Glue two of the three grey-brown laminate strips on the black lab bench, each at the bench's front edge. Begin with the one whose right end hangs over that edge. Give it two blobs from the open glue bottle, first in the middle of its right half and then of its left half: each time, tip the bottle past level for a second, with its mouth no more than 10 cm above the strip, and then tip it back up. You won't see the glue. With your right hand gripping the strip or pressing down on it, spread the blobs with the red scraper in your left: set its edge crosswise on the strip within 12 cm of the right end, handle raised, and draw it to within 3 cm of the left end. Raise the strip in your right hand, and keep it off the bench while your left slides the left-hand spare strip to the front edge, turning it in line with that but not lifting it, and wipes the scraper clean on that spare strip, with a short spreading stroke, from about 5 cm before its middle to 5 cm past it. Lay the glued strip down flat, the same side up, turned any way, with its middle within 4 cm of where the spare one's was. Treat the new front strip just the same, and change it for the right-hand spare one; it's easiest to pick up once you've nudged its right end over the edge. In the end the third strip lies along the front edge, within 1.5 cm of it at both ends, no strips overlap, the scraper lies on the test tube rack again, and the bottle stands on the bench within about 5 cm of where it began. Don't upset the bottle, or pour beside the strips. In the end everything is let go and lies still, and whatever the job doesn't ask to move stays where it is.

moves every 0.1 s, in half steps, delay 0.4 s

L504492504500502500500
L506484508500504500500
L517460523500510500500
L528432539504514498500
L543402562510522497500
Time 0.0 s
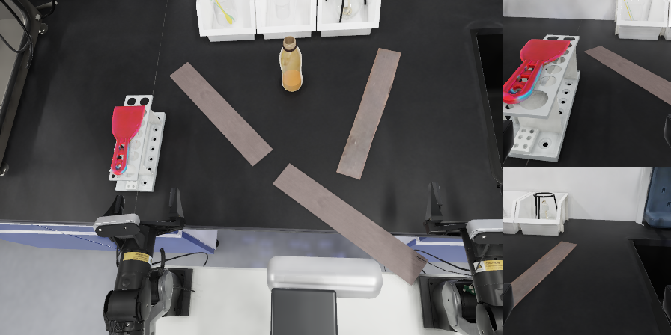C568 R573667300502514599600495499099 L421675305495527596600498506099

L552382579514524497500
L563386595514526497500
L568392605514524497500
L576410614514524495500
L582422622514524495500
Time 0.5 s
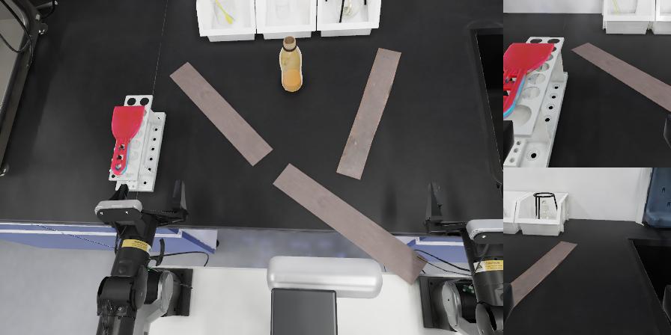C568 R573667300502514599600495499099 L425671311502533594600499498099

L593440625516522493500
L601450627516522493500
L609468625518522493500
L612480622518522493500
L618492612520522491500
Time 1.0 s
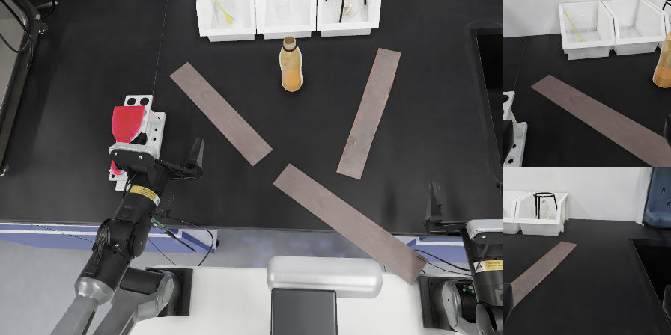C568 R573667300502514599600495499099 L441660334521534592598499478099

L624502604520522491500
L625514590519522489500
L624520580519520489500
L615516564519518487500
L607510555521516487500
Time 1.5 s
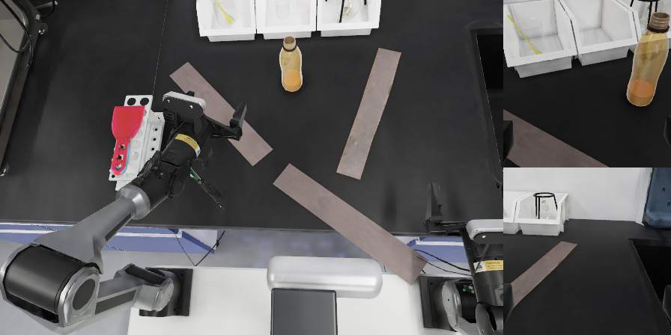C568 R573667300502514599600495499099 L461669355533536587593500465099

L580482542521512487500
L560458533521508487500
L537430524521504485500
L527416521521502485500
L521408519521502485500
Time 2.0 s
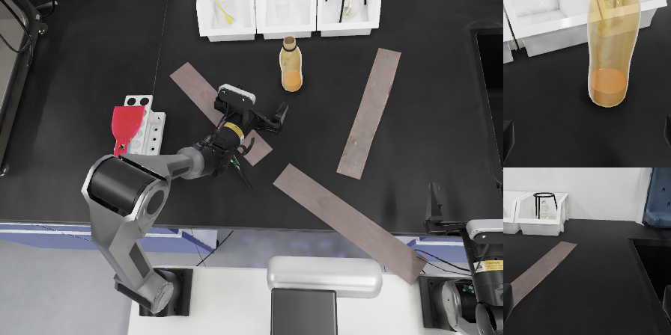C568 R573667300502514599600495499099 L482691367544538582588500452099

L519406519521502485500
L519408519521502487500
L519408519521500487500
L515418515517500487500
L509438510514500491500
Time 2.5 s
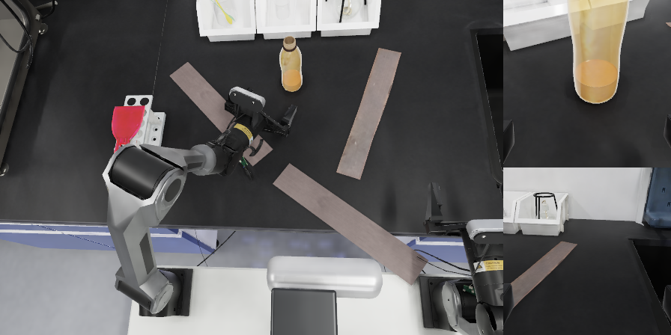C568 R573667300502514599600495499099 L485696368546537580587500450099

L502466504508498496500
L500486502
hold
hold
hold
